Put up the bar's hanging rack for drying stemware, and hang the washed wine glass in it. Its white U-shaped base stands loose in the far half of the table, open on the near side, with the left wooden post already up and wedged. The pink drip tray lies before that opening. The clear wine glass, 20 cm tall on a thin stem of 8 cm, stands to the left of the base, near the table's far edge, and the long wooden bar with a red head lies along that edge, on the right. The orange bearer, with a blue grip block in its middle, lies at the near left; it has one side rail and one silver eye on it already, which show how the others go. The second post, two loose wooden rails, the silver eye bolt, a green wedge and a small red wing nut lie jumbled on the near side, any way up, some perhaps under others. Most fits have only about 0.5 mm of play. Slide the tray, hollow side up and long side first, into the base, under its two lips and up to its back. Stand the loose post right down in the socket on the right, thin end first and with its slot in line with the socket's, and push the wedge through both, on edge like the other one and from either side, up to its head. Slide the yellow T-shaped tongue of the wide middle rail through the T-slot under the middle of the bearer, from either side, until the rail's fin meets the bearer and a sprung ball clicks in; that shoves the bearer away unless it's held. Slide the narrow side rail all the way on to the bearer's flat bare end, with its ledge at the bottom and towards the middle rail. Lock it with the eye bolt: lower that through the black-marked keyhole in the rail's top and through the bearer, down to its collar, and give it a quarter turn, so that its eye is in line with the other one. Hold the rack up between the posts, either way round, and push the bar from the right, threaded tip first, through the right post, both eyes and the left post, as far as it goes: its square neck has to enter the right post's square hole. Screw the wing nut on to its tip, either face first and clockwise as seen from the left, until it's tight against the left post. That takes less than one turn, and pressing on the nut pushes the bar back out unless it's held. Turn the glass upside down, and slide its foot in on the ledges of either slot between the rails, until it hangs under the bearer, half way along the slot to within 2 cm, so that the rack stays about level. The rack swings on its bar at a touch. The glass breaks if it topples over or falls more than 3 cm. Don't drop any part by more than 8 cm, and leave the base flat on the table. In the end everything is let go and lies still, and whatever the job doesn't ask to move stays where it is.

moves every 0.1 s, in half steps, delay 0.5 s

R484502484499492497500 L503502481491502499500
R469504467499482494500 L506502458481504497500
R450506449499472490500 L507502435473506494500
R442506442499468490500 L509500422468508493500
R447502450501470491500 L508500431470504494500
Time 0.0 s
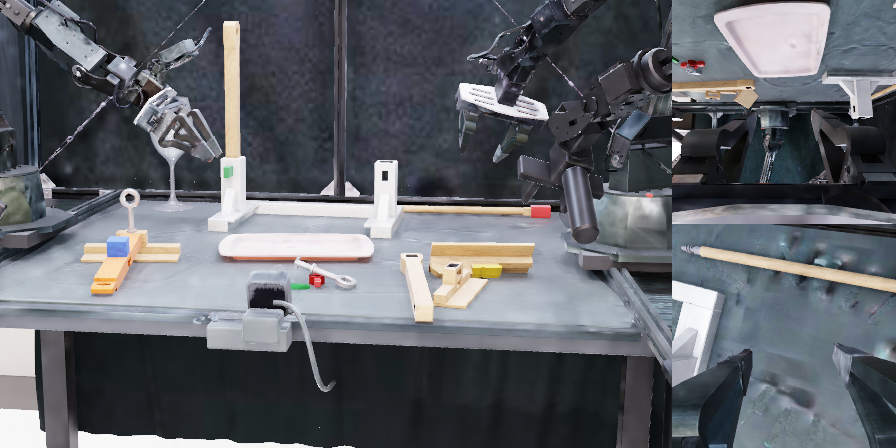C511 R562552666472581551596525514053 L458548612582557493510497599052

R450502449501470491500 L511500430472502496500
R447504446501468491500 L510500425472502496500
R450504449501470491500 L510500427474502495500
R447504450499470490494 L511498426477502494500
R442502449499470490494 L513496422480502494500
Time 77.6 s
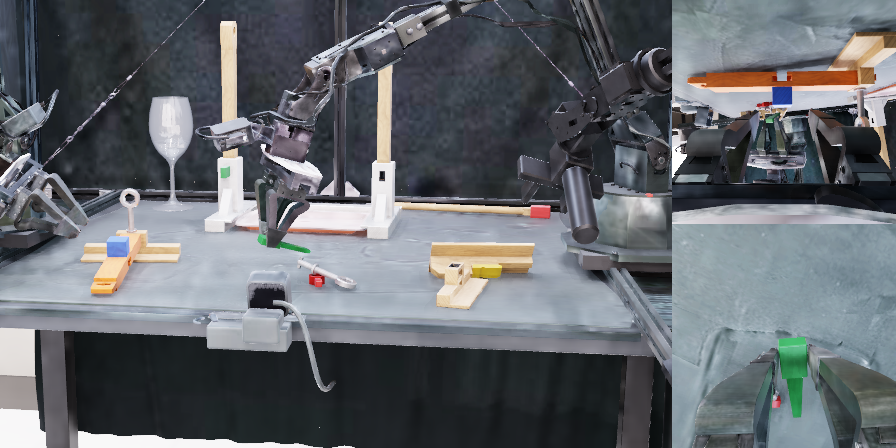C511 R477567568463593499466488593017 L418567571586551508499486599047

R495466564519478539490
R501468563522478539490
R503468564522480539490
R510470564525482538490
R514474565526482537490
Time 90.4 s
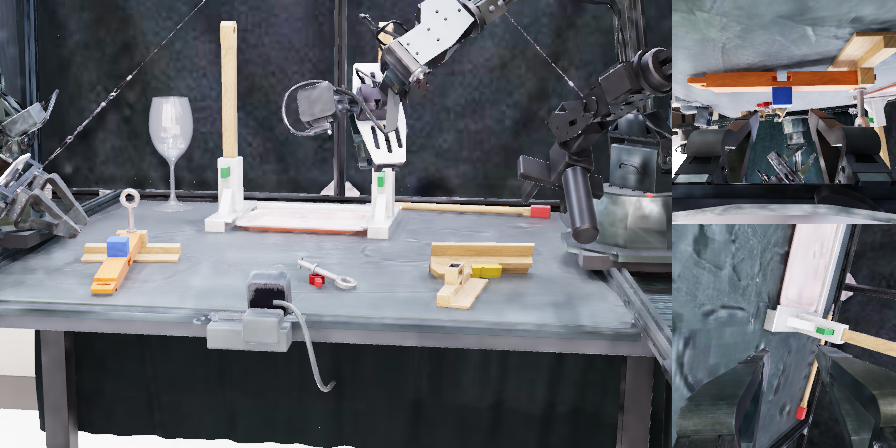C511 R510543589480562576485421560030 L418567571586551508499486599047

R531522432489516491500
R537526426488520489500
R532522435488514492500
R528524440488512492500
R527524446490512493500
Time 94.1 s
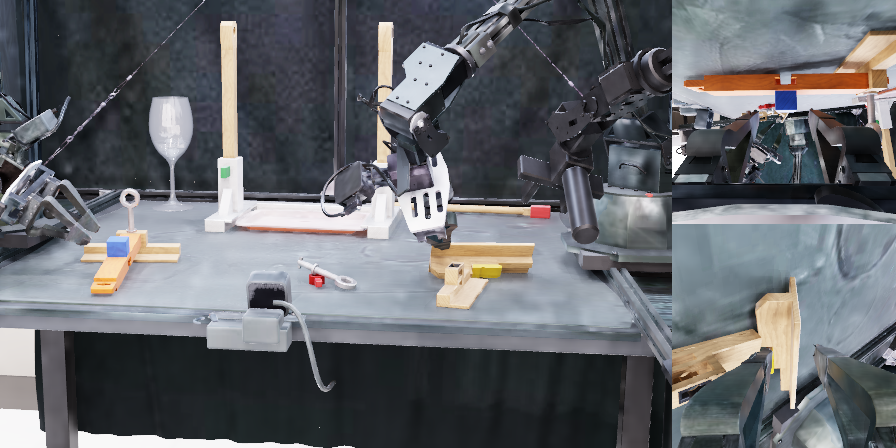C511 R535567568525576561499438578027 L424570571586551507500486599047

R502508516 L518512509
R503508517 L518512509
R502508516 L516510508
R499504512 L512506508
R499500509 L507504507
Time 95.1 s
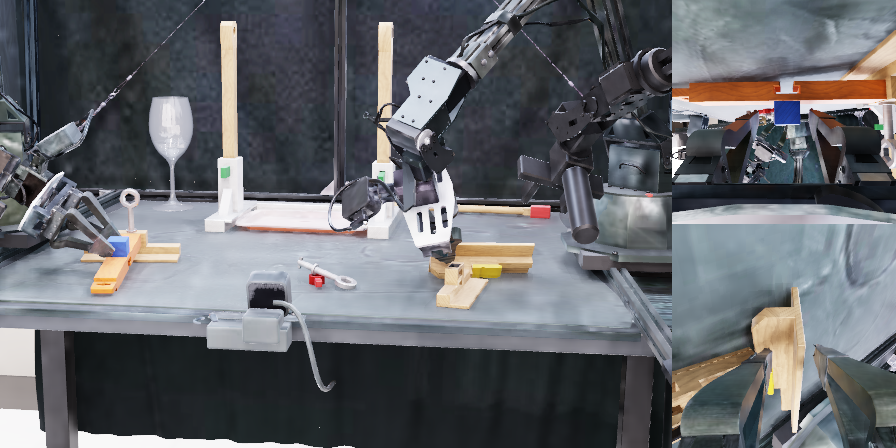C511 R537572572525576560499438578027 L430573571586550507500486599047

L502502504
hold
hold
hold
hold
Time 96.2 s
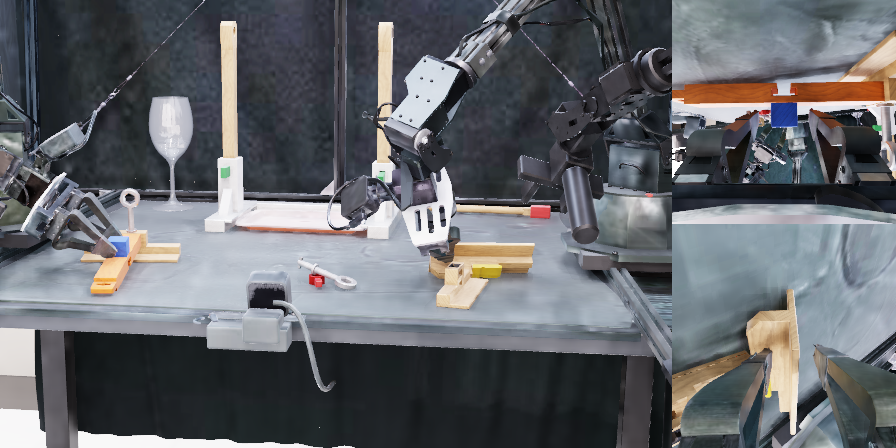C511 R537572573525576560501438578014 L430573572586551508499487599034

R500480500 L500482500
R500460500 L501464498
R496448499498508511497 L525448502485494497490
R491448496496516521497 L547442505472488496490
R487452498494524530497 L568446510466484494490
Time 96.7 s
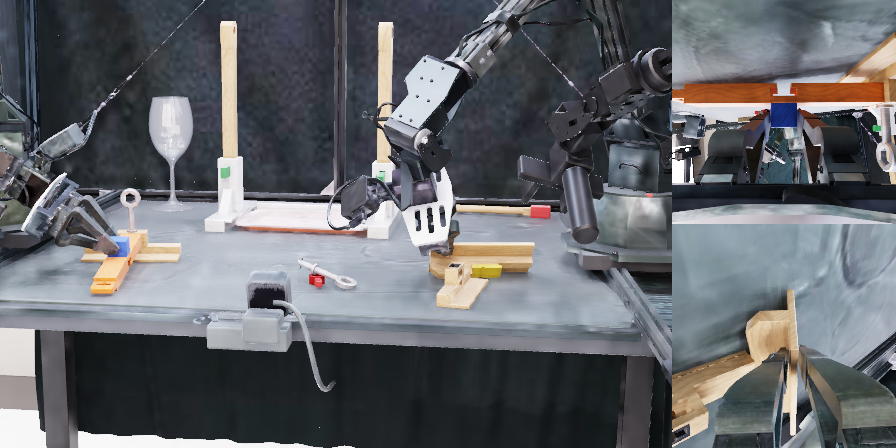C511 R537572573525576560501438578005 L430573572586551507499487599024

R485458497495526533497 L574452508465486496490
R488472499496518524497 L554470502473492497490
R487474498496516524497 L556470499472492496490
R487470498497520527497 L565466496470492494490
R490476501498516521497 L557468497474492495490
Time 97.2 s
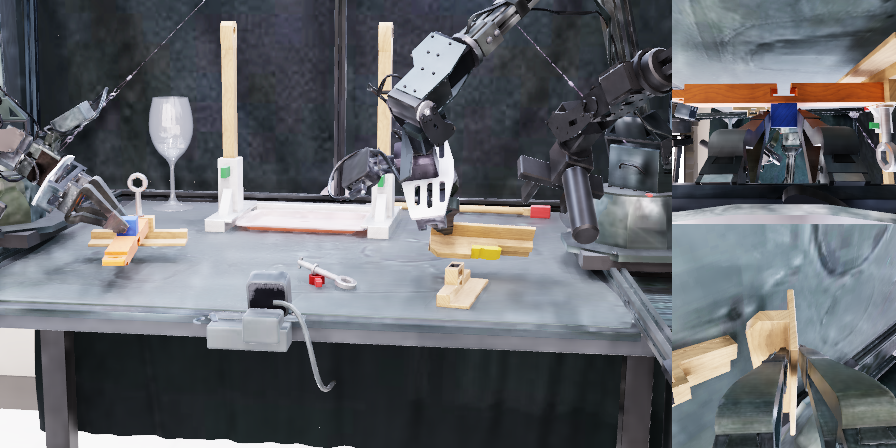C511 R536562573522579557514439578005 L436564573586550506494498600024

R489476502498516521497 L562464493473492494490
R484472502497520527497 L570460489467492492490
R486476503497516522497 L560464490473494494490
R486474503499516523497 L556464492477494494490
R483470503498520528497 L555464489476494493490
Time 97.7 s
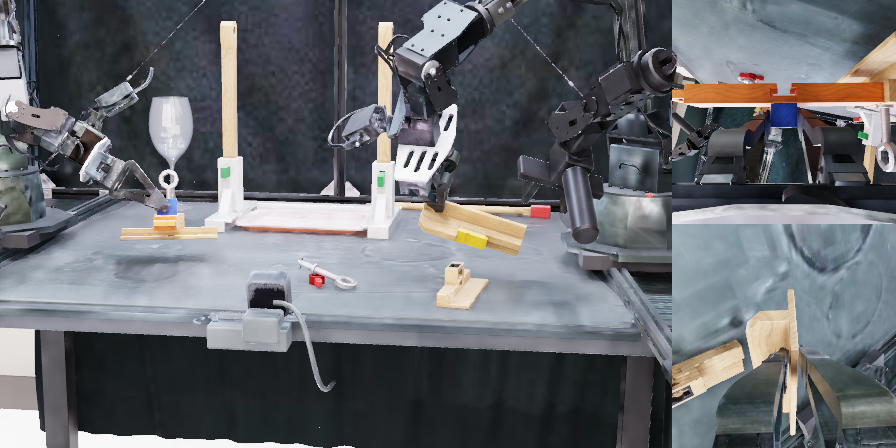C511 R534556572515584552537447576005 L449560577586550504485518597024

R479464503498524532497 L544466488481496492490
R478464500497526534497 L527476489490498493490
R476462501497526537497 L513482484496502495490
R476460501497524537497 L513482484496502495490
R473460501497524537497 L513482484
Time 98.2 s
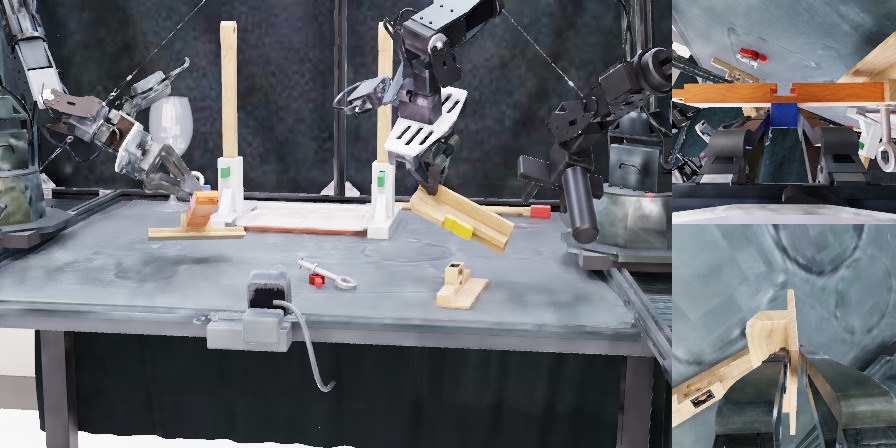C511 R532550573506587549558457570005 L459555577587549501479535591024

R474458499497524534497 L512484486
R472458498497524534497 L508488491
R473458497497524537497 L503494495
R472458496497522537497 L502496497
R473458494497522537497
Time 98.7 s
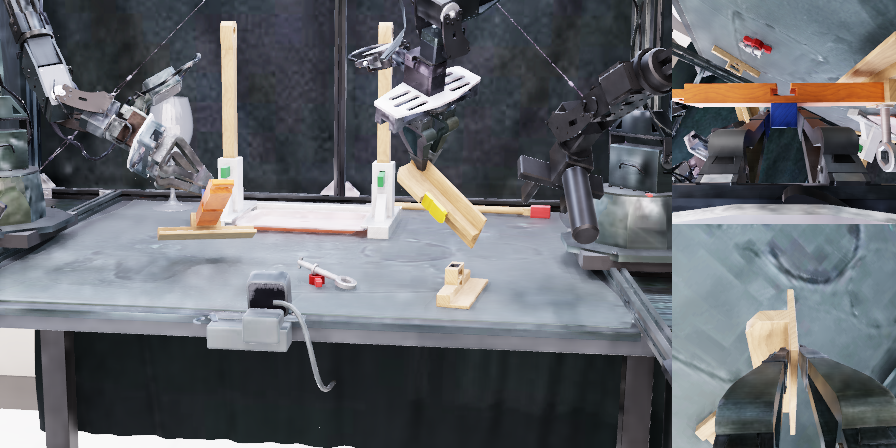C511 R529542574493588547581477555005 L462554577588548500479539590024

R468462493497522537497
R464464493498522535497
R458474494498520535497
R454484493500520536497
R456504494500522536497
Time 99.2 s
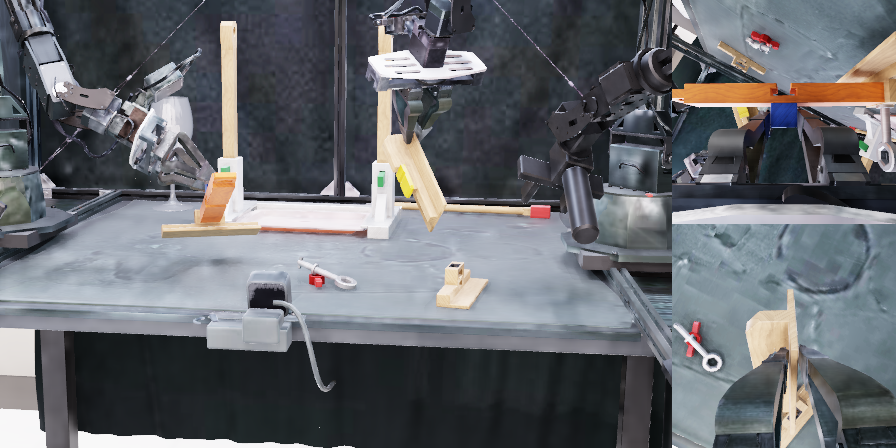C511 R525533574480586547594502535005 L463552576588547499480540589024

R457520493499522533497
R464536493501520532497
R470546494502520530497
R474548495504520529497
R477550494504520529497
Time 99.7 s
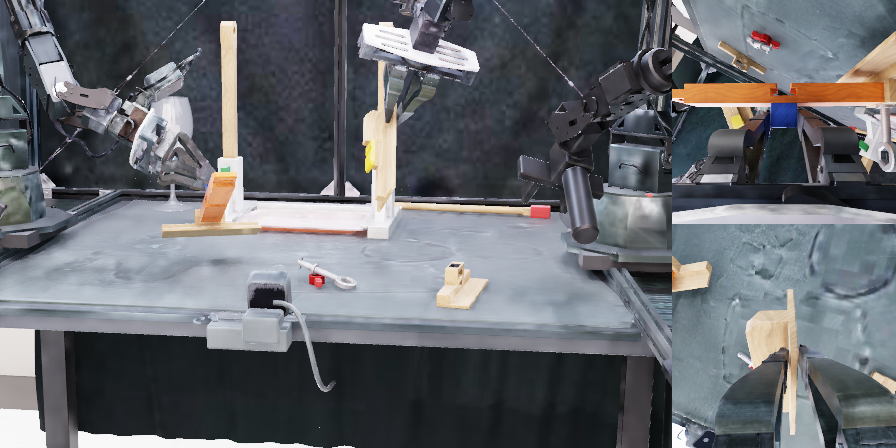C511 R518528575467580550594531513005 L463552576588547499480540589024

R477550494503520528497
R479550496503518528497
R479552496504518527497
R480552494506520528497
R480550494506520528497
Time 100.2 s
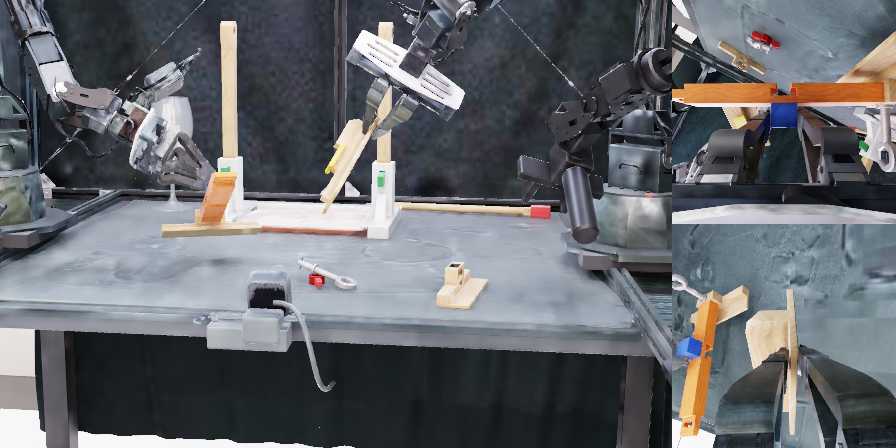C511 R512535575458571556582556491004 L463552576588547499480540589024

R480548494504520527497
R482548495504520527497
R482550498506522528497
R479546496504522529497
R476544493504522529497
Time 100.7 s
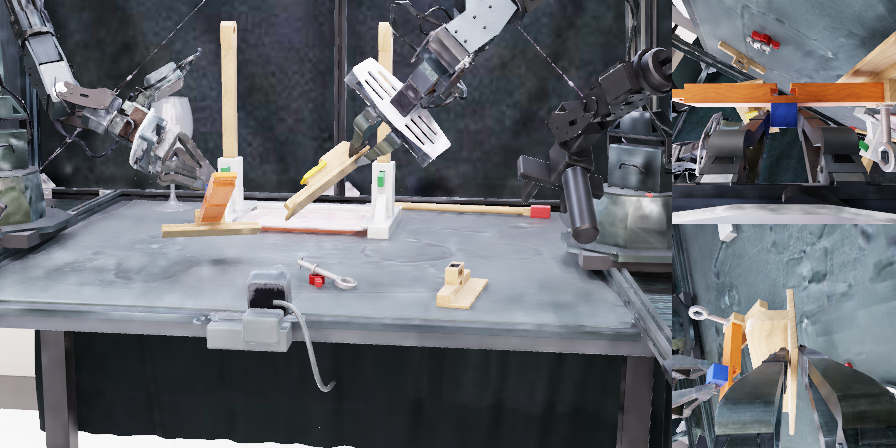C511 R508544575453561564561575473004 L463552576588547499480540589024

R472540491503520528497
R473538489503522528497
R466534487503518524497
R462532489505514518497
R463528490504508512497
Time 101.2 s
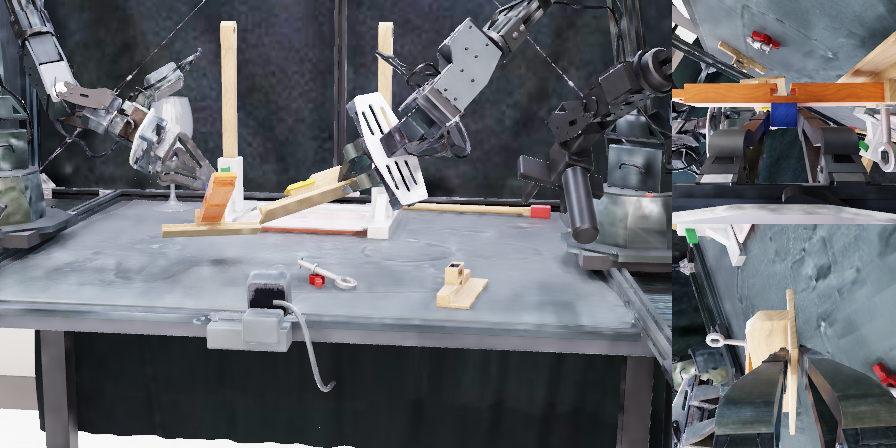C511 R504554576454550573532586461004 L463552576588547499480540589024

R468518493504504505497
R472512496
R476506496
R479506496505498496497
R481506497505498496497
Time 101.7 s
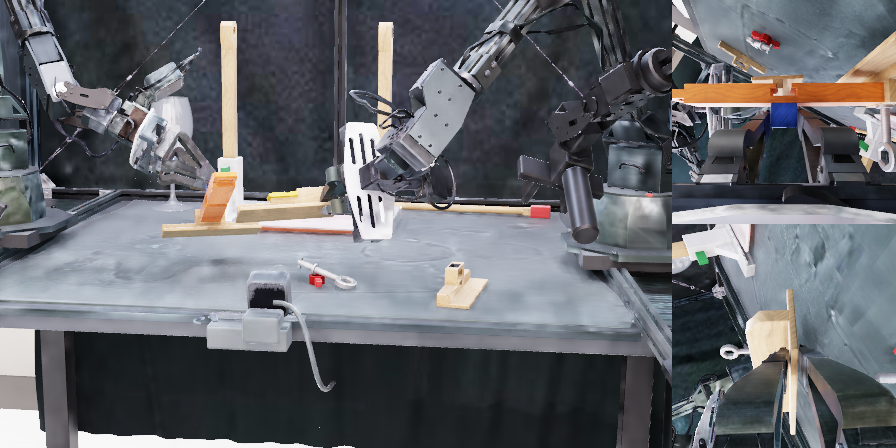C511 R497560574456542579509590457004 L463552576588547499480540589024

R479508498506498494497
R479506498506498494497
R486506500505498496497
R493506500505498496497
R496506499505498496497
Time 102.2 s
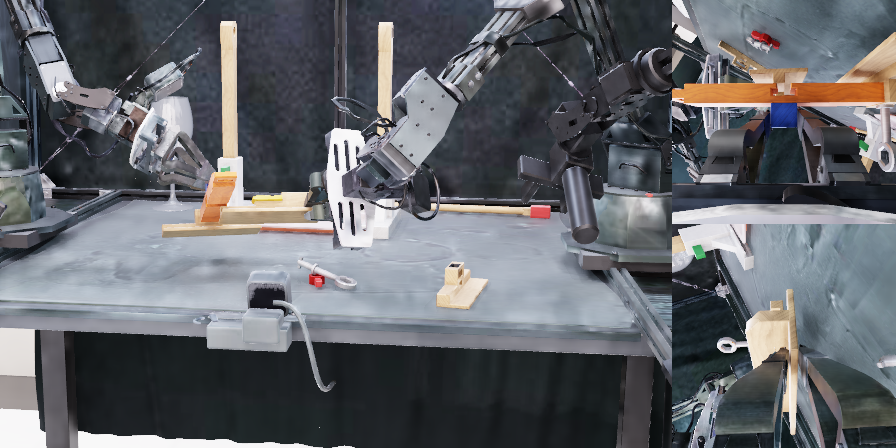C511 R492561572456542579506590456004 L463552576589547499480540589024

R496506499505498496497
R496506499505498496497
R497506501505498496497
R497504501
hold
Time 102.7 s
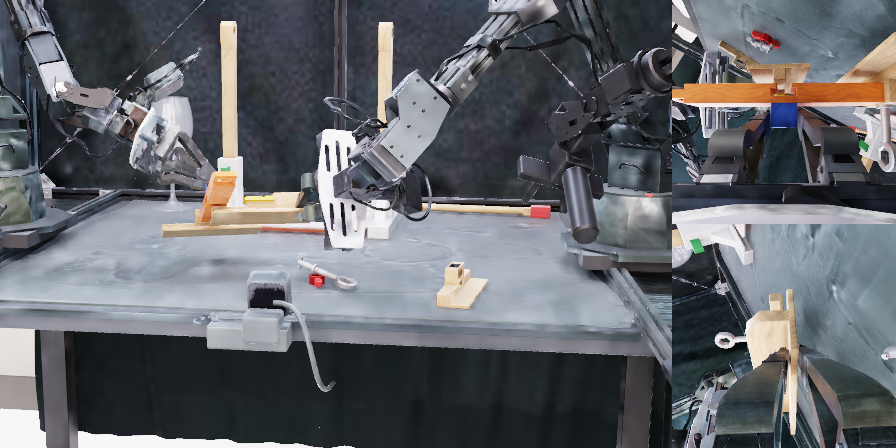C511 R490561572456542579507590457004 L463552576589547499480540589024

hold
hold
hold
R489492505
R478486507
R481486507
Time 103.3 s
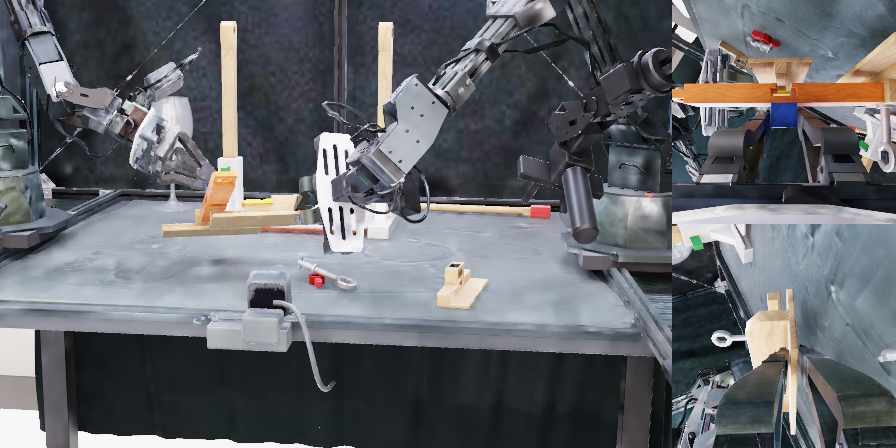C511 R490562572456541580508591458004 L463552576589547499480540589024

R491494503
hold
hold
hold
R495500497
R490502493
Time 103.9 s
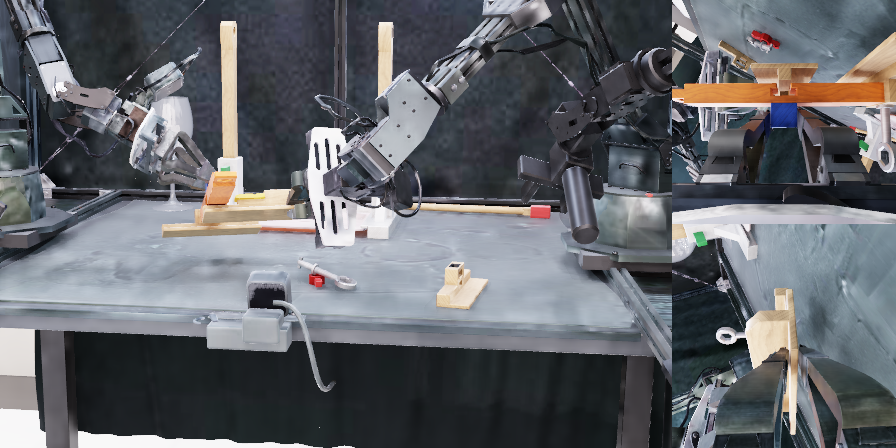C511 R487560573456541580508591459004 L463552576589547499480540589024

R489500495
R491500496
R489500498
R489500498
R489500498
R488500497
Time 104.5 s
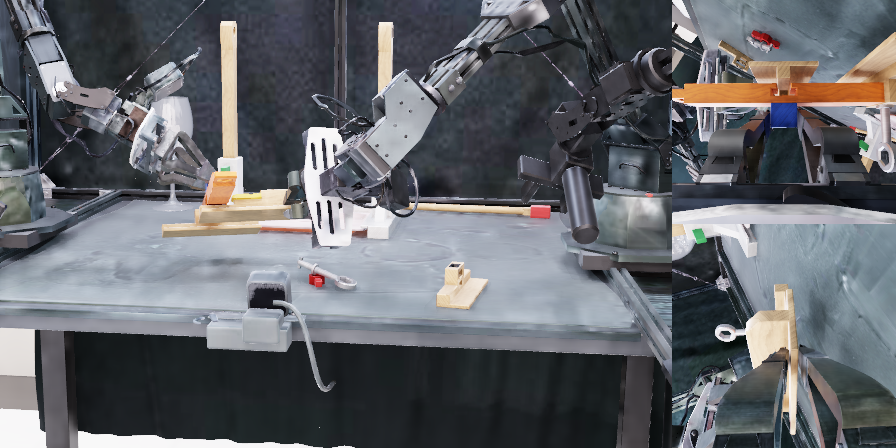C511 R486560573456541580508591459004 L463552576589547499480540589024

R485500497
R489500495
R489502495
R487502494
R486504493
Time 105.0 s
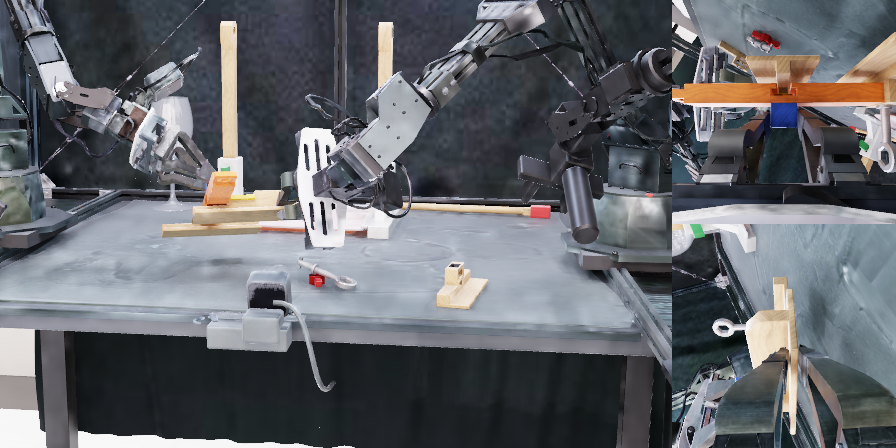C511 R484560572456540580508591459004 L463552576589547499480540589024

R486506493
R484504492
R486504493
R486506493
R484506492
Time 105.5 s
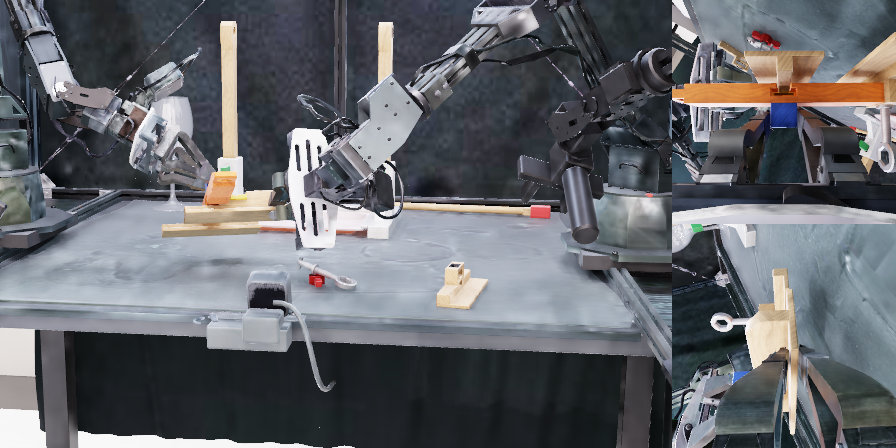C511 R481560572456540580508591459004 L463552575588547499480540589024

R485506490
R485504490498496499497
R484504487
R486504486498494499497
R485504483497494501497
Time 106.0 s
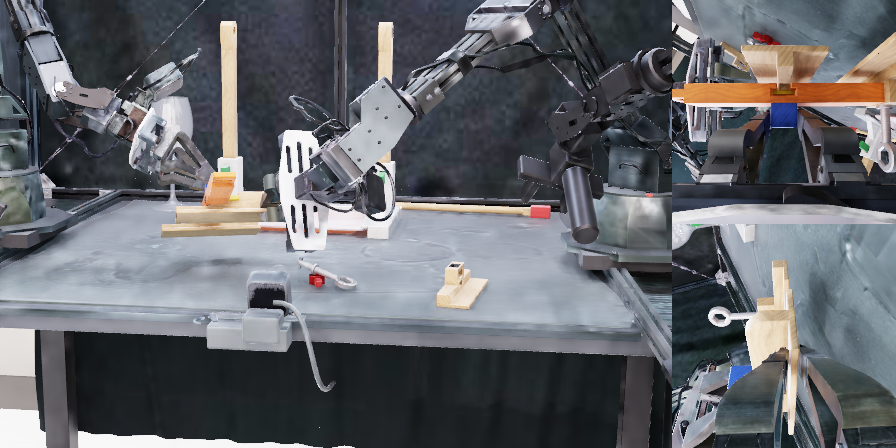C511 R478561571456540581507591459004 L463552575588547499480540589024

R483504482497494501497
R484504480497494501497 L502500504
R484504477497492501497
R482504476497492501497
R482502476497492501497 L502498504
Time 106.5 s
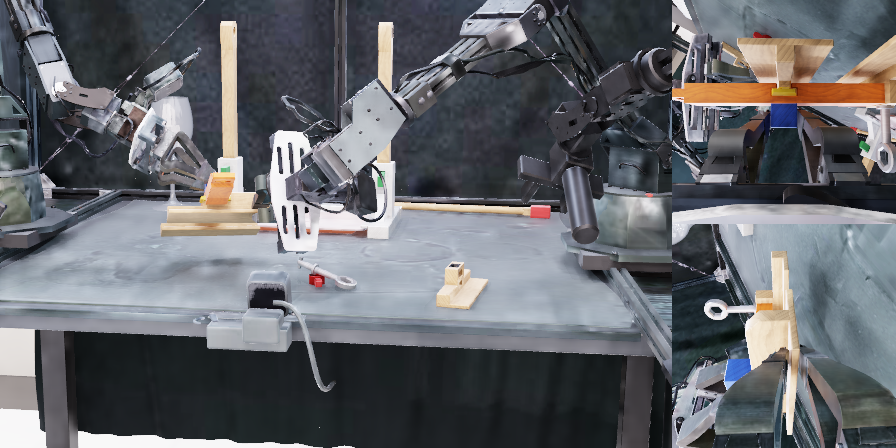C511 R476561570456540580508591459004 L463552575588547499480540590024

R484502477499492502497 L504498505
R486498481499492502497 L504498508
R488498482500492500497 L503498509
R489498483500492500497 L506496509
R489498483500492500497 L506498509
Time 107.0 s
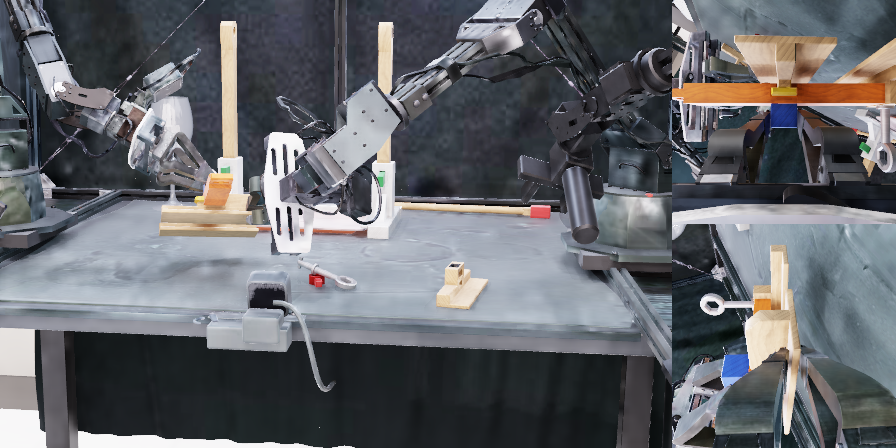C511 R474561569456541580507590458004 L462553574588547498481540590024

R489498483500492500497 L506498509
R489496483499492502497 L504498508
R489498483500492500497 L506496509
R495498489500494500516 L506496509
R498500496500498500516 L506496509
R509492479500500500512 L504498508
R522484464
R528478451501486498500 L496502492
R528480444501472496500 L496502492
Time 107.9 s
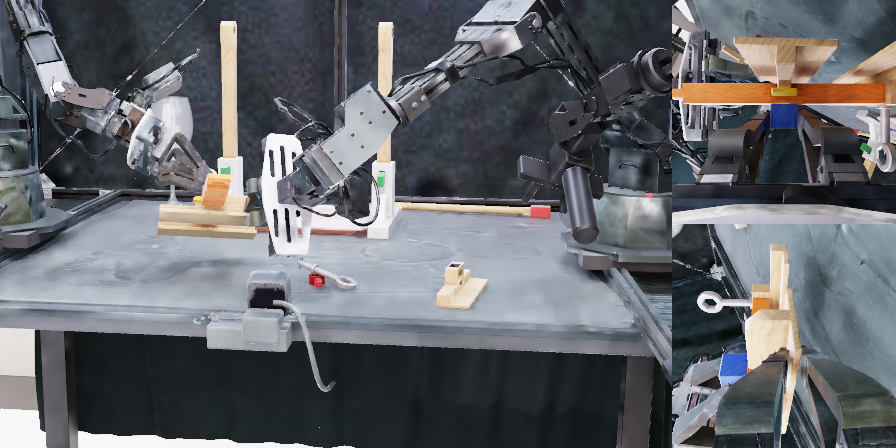C511 R473562568456541580508590458007 L462552574588547498481540590024

R524474453501460496500 L497502493
R520472463499456497500 L496502495
R518474469498452496500 L509506511505502503490
R519476467499452494500 L520512528511502505490
R519478467496456495505 L538516552518500505490
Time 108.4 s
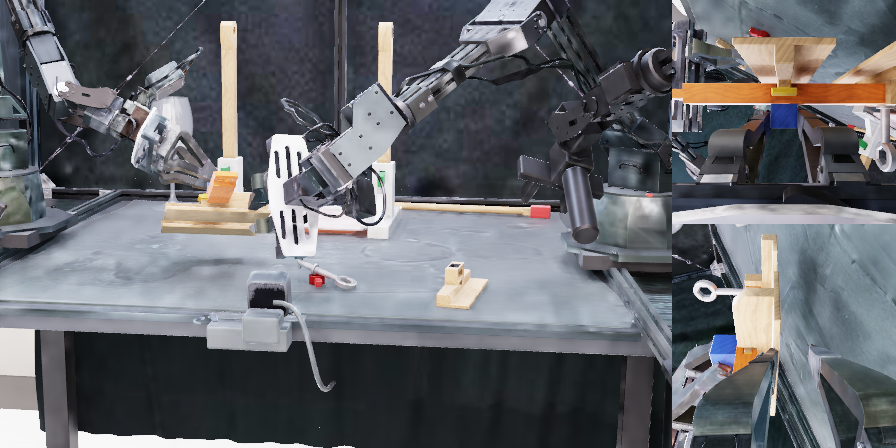C511 R477561563452540578512591460019 L463552576589546500479540589024

R518480469496460495505 L550520569523498506490
R519484472496464495500 L550522572523498506490
R518484473495466497500 L550522572523498506490
R518486473495468497500 L551522571524498507490
R519488475495468497500 L550524572524500507490
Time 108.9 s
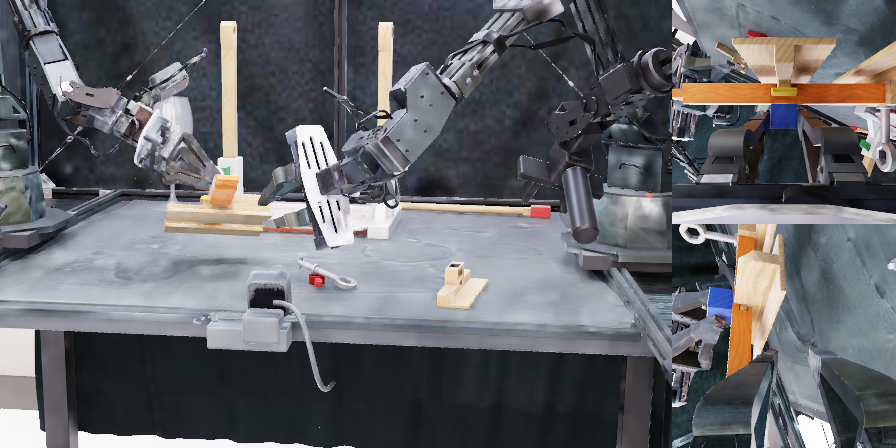C511 R480558558432543559528590467021 L466553579588548501480535591024

R515490481497478498500 L537516553517498504490
R516490484497478498500 L537516553517498504490
R519490482496474495500 L542518557521500504490
R519490482496470495500 L548520568523500506490
R523488480494464494506 L546520572521498504490
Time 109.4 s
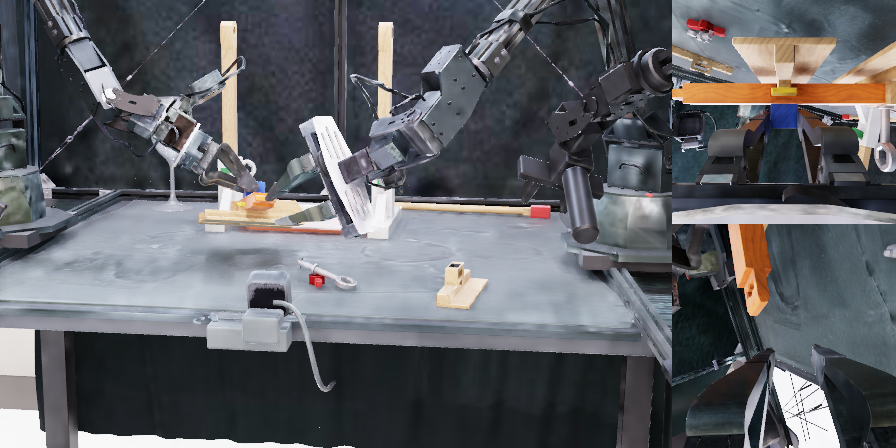C511 R483556554421547540539588473023 L477558594586550509479518596024

R527488477493458493506 L542518567520498506490
R531490475492456490505 L527512542514498504490
R532490473492456490500 L512506522506498502490
R535492473493454488500 L503502509
R537494474493454488500 L503500507
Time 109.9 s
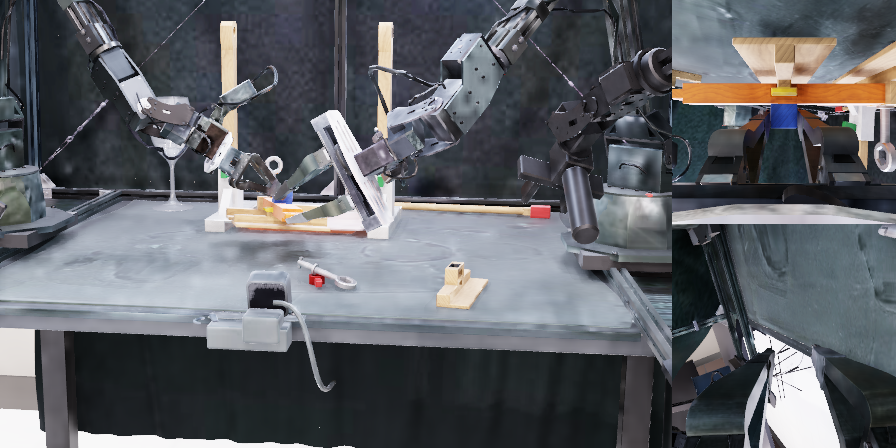C511 R486555549417551522547586480025 L485561606584551516479504598024

R540496476496456488500 L502502508
R543496476497456486500 L502500508
R545498480498456484506 L500500507
R547500483497456483506 L500500507
R550502490498458482506
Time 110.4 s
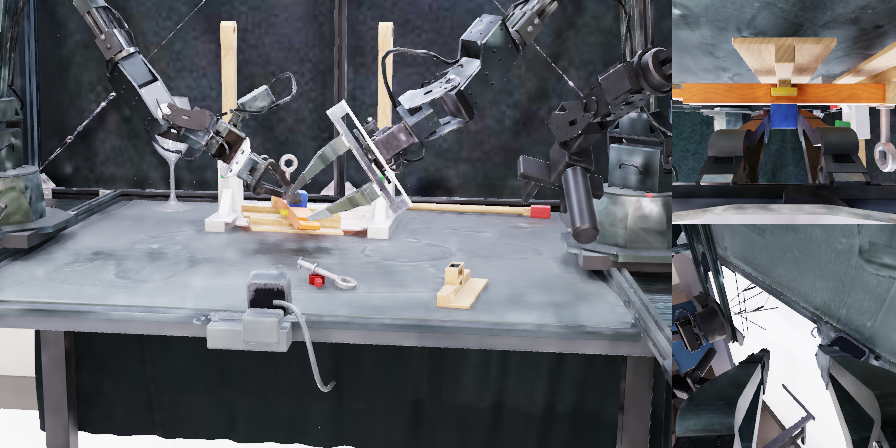C511 R492553544419557491558581493030 L489563610584552519480497598024

R552504494502458479500
R552508501507458478500
R552508506508458477500
R547504509508462477500
R543502512508462477500
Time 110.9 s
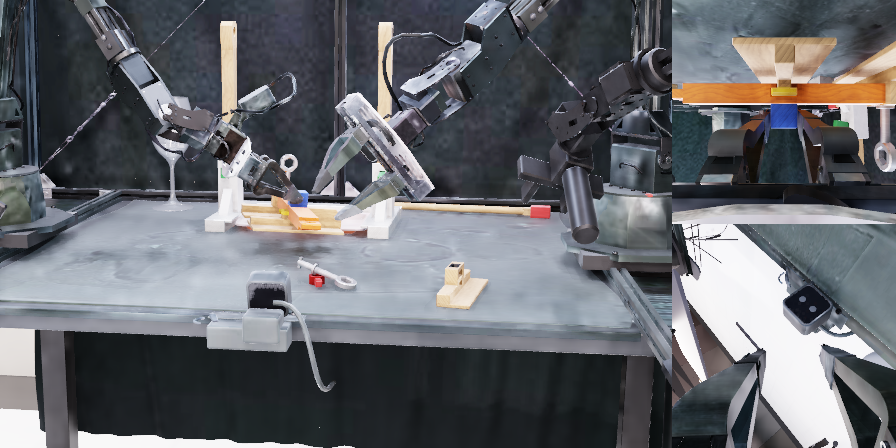C511 R500552540432564464564575513036 L489563611583552520479497598024

R539502517509464475506
R538504518509464475506
R535510519512466472505
R534514518512466472500
R532514517514466471500
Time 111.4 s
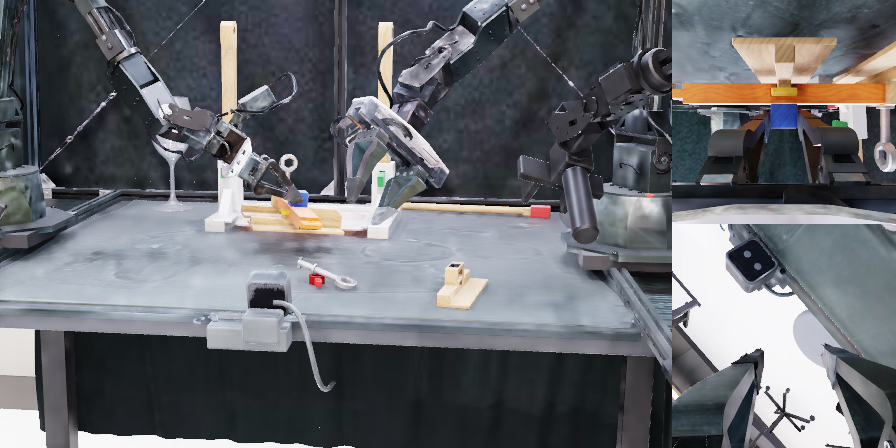C511 R511554541458577451568562540037 L489563611583551520478497598024

R531512518514468471500
R529510517516468470500
R529512517516468470500
R530512516516468470506
R530512513516470470505
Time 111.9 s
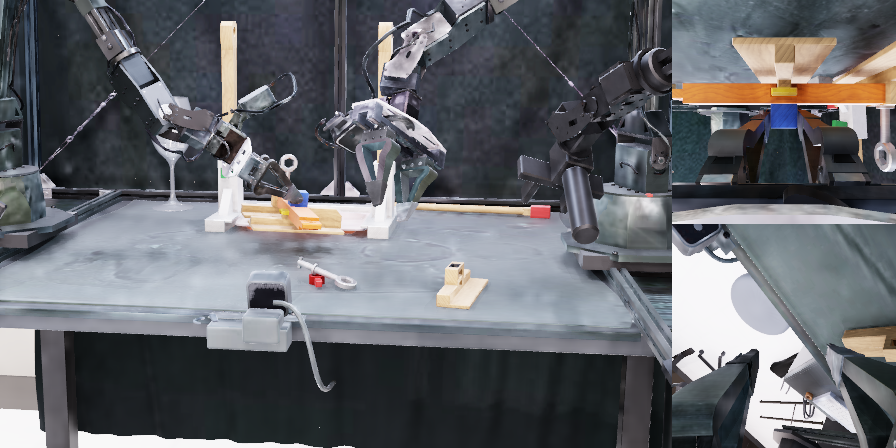C511 R518556546487587452563545564044 L489563611583551520478497598024

R531512511518470469505
R532510507518468469500
R531510504519468467500
R531512501519470467500
R526514498513480477500
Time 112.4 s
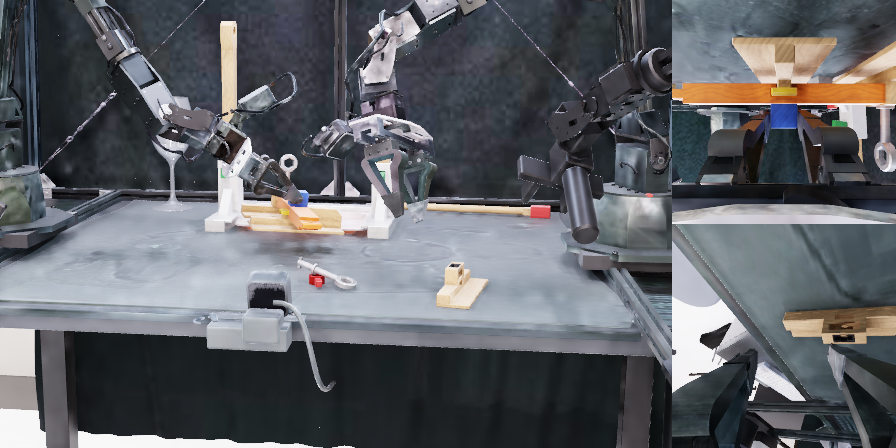C511 R524558552516592465552522583048 L489563611583551520478497598024

R522514493506490487500
R518512491502498494500
R518512491
R520514492
R522516493499498494500
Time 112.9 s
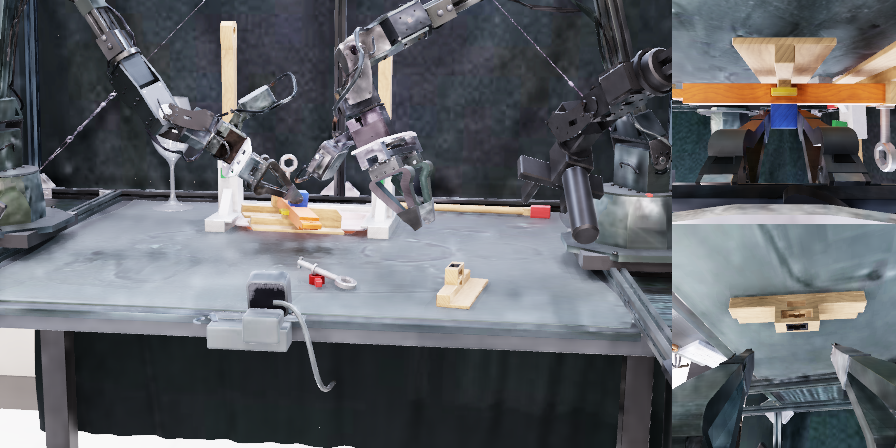C511 R529561554541590484534501594050 L489563611583551520478497598024

R520512492
R517508489
R515504488
R514504490
R516504491
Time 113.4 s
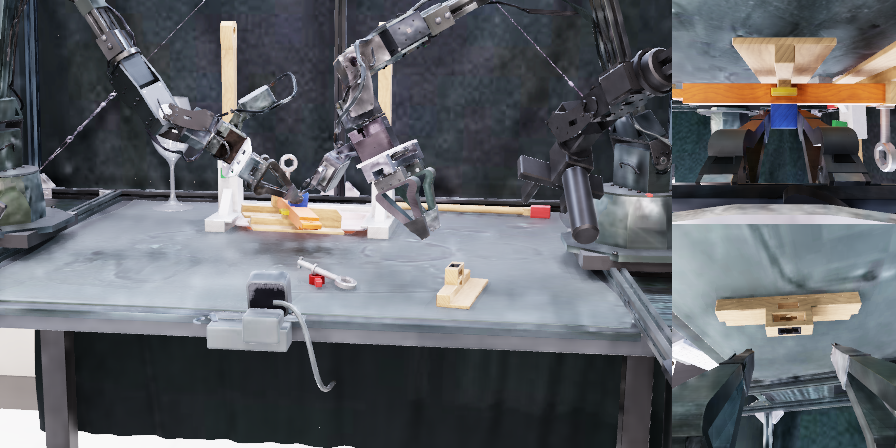C511 R530563555542590486533500594050 L489563611583551520478497598024

R516504491
R510502492
R506500494
hold
hold
hold
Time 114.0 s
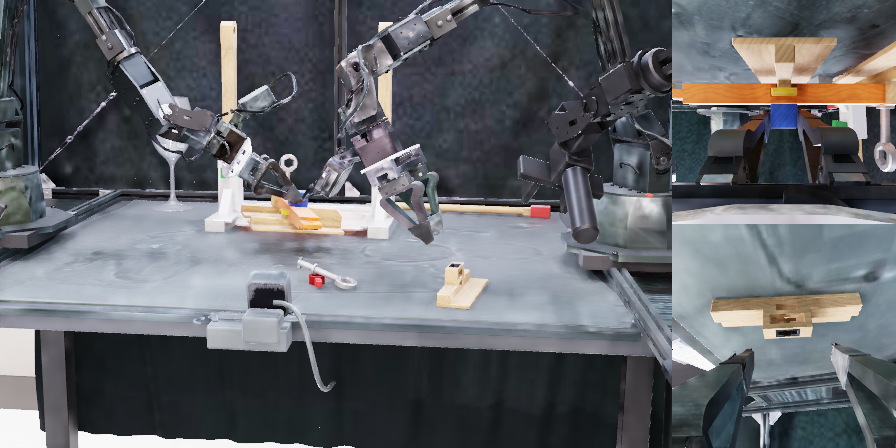C511 R531565554543589486532499595050 L489563611583551520478497598024

hold
hold
R508514498
R515530496
R518536495
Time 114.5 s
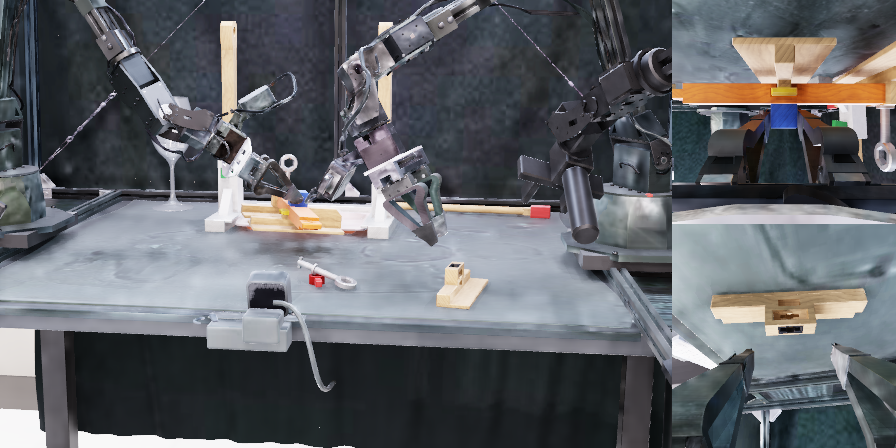C511 R532565553544589486532499595050 L489563611583551520478497598024

R518534495
R515528496
R507518497
R507516497
R506516499
R507516497498498499500
